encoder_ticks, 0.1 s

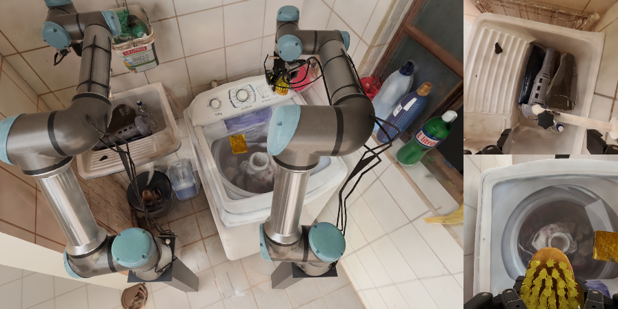R joints 85 -67 75 -93 -92 -22, 639 -228 145, -7 -4 -100, -30 95 -1, 61. L joints 98 -59 54 -84 -90 -293, 679 528 210, 0 0 -100, 86 52 0, 87. Camera -189 -21 962, 52 1 -85, -2 -100 -2
3018,1281,2900,986,996,1800,61,3159,1371,2665,1087,1024,-1288,87

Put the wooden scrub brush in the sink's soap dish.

3142,1394,2768,1023,994,1914,21,3159,1371,2665,1087,1024,-1288,87
